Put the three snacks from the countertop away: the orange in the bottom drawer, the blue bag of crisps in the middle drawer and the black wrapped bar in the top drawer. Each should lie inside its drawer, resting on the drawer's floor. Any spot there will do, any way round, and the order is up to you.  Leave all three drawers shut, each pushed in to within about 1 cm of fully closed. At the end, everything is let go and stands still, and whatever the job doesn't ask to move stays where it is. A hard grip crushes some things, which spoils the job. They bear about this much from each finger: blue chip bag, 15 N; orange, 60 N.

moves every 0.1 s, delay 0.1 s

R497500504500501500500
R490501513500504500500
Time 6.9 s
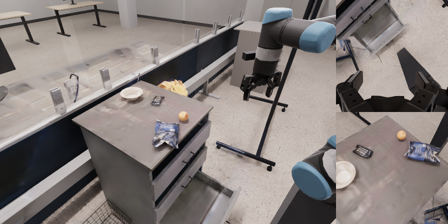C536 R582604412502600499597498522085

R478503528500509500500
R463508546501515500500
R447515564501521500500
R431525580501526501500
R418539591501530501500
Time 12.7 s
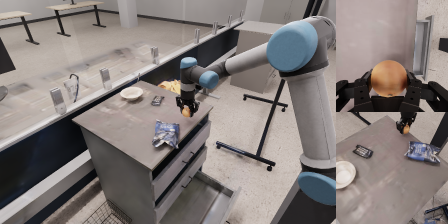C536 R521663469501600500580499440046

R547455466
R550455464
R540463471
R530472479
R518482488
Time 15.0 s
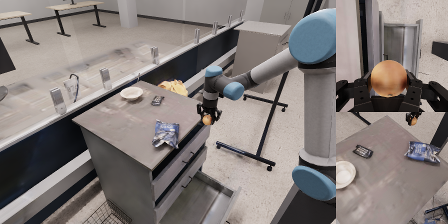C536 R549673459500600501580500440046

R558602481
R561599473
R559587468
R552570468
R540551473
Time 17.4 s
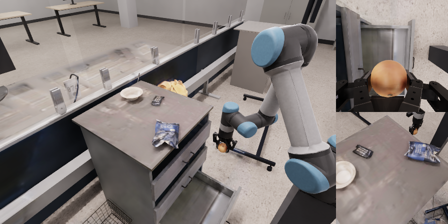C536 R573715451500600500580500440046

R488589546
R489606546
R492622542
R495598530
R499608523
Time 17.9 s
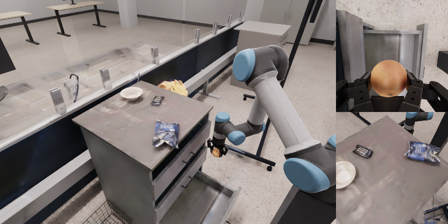C536 R569743465500600500580500440046

R502618515
R506635507
R506609503
R510616493
R514620483
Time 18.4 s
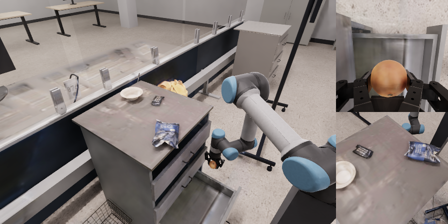C536 R570778470500600500580500440046

R518628473
R516601476
R518600469
R519595464
R521593459
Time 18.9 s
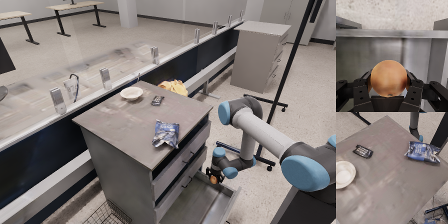C536 R574812463500600500580500440046

R521586457
R519572460
R514553469
R509534479
R505520488
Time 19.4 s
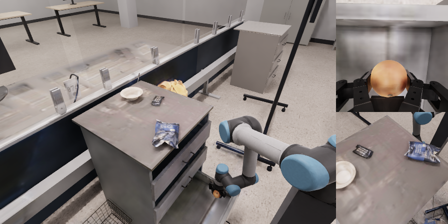C536 R580834452500600500580500440046

R503510494
R501505498
R501502500
hold
hold
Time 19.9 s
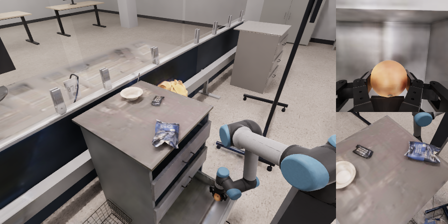C536 R581839449500600500580500440045

R499506501
R498512501
R498517502
R497520502
R498516501
R498511500
R498506499499499500521
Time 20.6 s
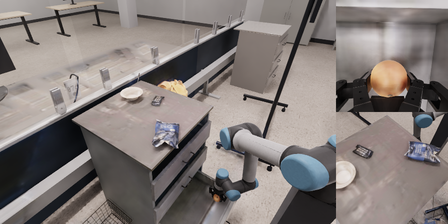C536 R581844450500600501580500440045

R499503498499499500521
R499501498499499500521
R499500498499500500521
R499500499500500500516
hold
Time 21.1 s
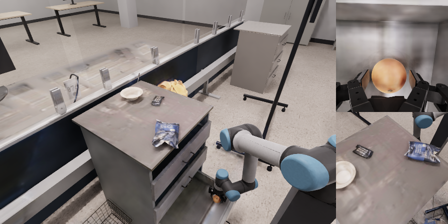C536 R580845450500600500581500441066

hold
hold
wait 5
R501480500
R501461499
R504439497
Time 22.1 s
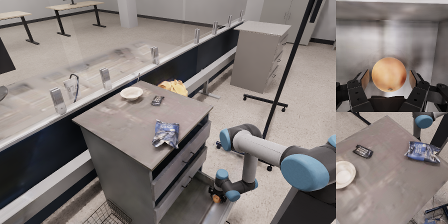C536 R580845450500600500581500441066

R507424496
R509426496
R510433496
R508452498
R505469500
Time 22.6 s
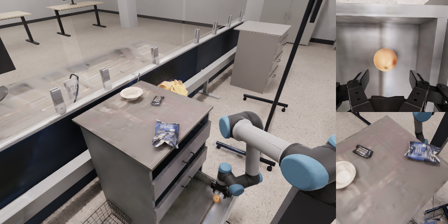C536 R582825447500600500581500441066

R503482502
R501490503
R500495503
R500499503
R500501502
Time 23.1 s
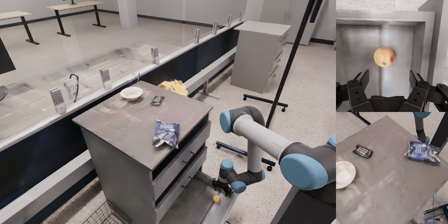C536 R583818447500600500581500441066

R500503501
R499503501
R499503500
R500503499
R500503497
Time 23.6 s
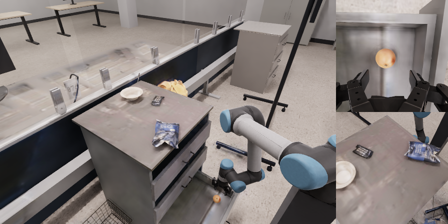C536 R583818448500600501581500441066

R501502496
R501501496
R500500497
hold
hold
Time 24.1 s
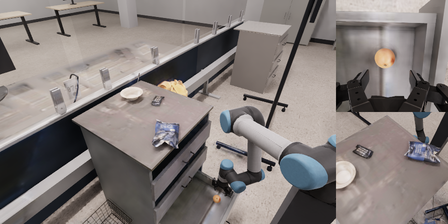C536 R583819448500600500581500441066

hold
hold
hold
hold
R505498498500500500460
R509497495499500499460
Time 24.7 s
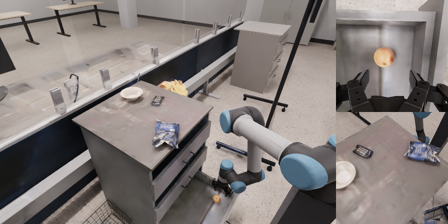C536 R583819447500600500581500441066

R514496492499500499460
R517495490
R519494489499500499467
R520493489499500498481
R520493488499500498495
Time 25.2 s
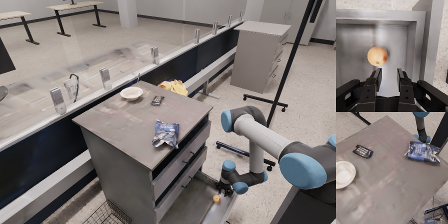C536 R587818444501600499581498441026

R519494489499500498495
R519495489
R519496489
R520498489
R521499487499500499500
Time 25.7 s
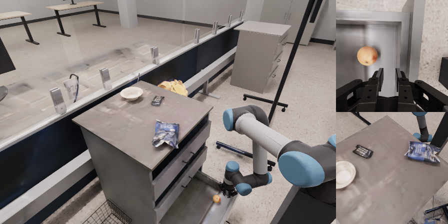C536 R593816440503600498581496441021

R521499486
R521500486
R521500485
R520500486499500499500
R520500486
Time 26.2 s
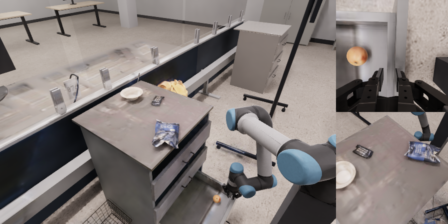C536 R598816437504600497581495441021

R520501486
R521501485499500498500
R521501485
R521502485
R521502485
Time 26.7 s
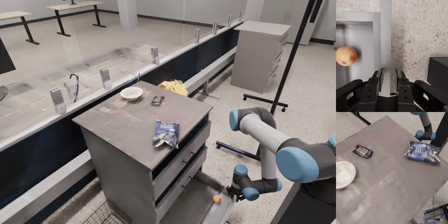C536 R604816432505600496581494441021

R522502485
R521502485
R519506486499500499500
R516511488
R515515489
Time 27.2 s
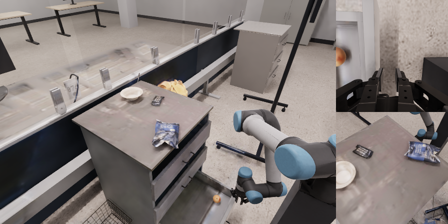C536 R610816428506600496581493441021

R512515492
R508517495
R505519497
R503522499
R502524500
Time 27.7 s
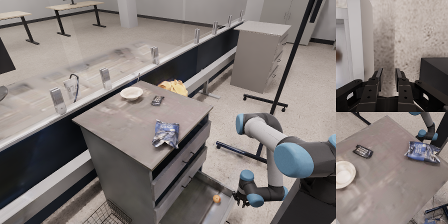C536 R613820425506600495581492441021

R502521500
R499516502
R496511504
R495507505
R493504505
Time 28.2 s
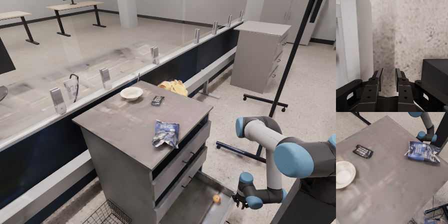C536 R613826426506600495581492441021

R493503505
R493501506
R493501508
R492500509
R489500512501500501500
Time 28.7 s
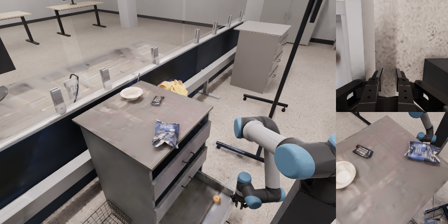C536 R611827426506600495581492441021

R486500514502500503500
R483500517503500504500
R480500518504500505500
R479499519505500505500
R478499520505500506500
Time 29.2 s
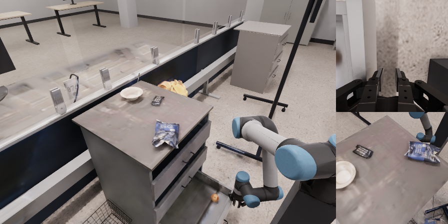C536 R607827429504600496581494441021

R478499520505500506500
R483499517504500505500
R483499517504500505500
R483499518505500505500
R481499519505500506500
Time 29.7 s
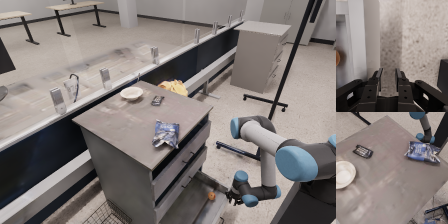C536 R601827433499600500581501441021

R480499520506500506500
R479499520506500506500
R479499520506500507500
R478499519505500507500
R479499518505500506500
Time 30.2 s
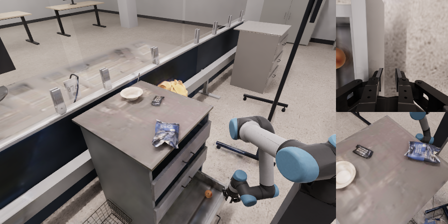C536 R596827437493600505580508441021

R479500517505500506500
R480500517505500506500
R479500517505500507500
R479500517505500507500
R479500517505500507500
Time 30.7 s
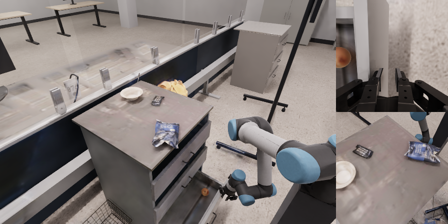C536 R590827443486599510580517442021

R479500517505500507500
R479500517505500507500
R480500516505500506500
R480500516505500506500
R480500516505500506500
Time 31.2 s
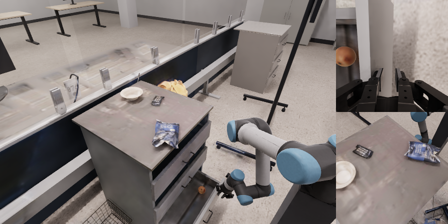C536 R584827447480597515578525443021

R479500516505500506500
R479500516505500507500
R478499517505500507500
R478499517505500507500
R478499517505500507500
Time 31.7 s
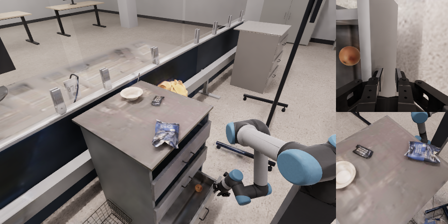C536 R578827452474595519576533444021

R480500516505500506500
R480500516505500506500
R480500516505500506500
R479499516505500506500
R479499516505500506500
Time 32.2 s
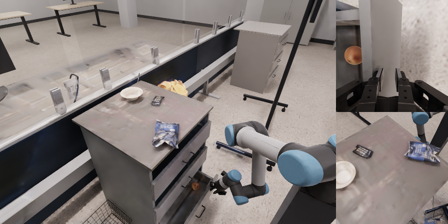C536 R572827456468592523574540446021

R479499516505500507500
R479499517505500507500
R479499517505500507500
R480499516505500506500
R480499516504500505500
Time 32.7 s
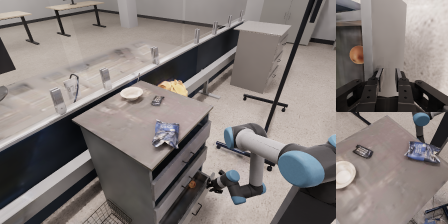C536 R566827460462589527571546447021

R480499516503500503500
R480500516
R479500516
R479500516
R479499516
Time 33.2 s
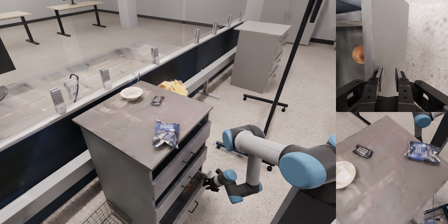C536 R560827465459586530569551449021

R479499517
R480498517
R480498518
R479498518
R479498519
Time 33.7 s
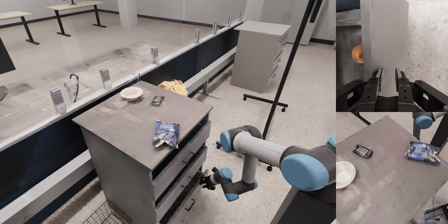C536 R554827468459586530569551449021

R478498519
R482497517
R486497514
R491497510
R494497508
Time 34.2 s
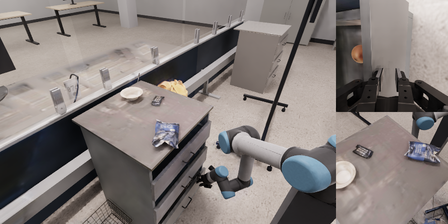C536 R549827472459586530569551449021

R496497506
R497497506
R498497505
R499497505
R499498503
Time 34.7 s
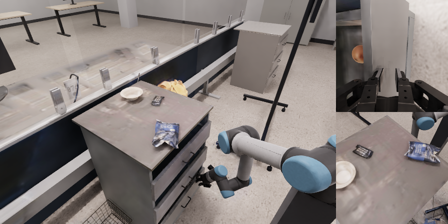C536 R548827473459586530569551449021

R500499502
hold
R510486484
R520473468
R523459454502501499500
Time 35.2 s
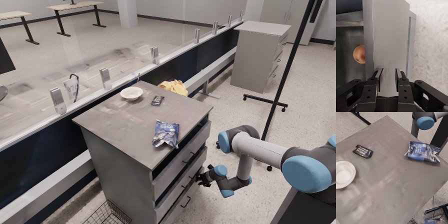C536 R548826473459586531569551449021

R524449444503502497500
R511441441506505494500
R499436440508507491500
R486433441511509488500
R487448454509508490500
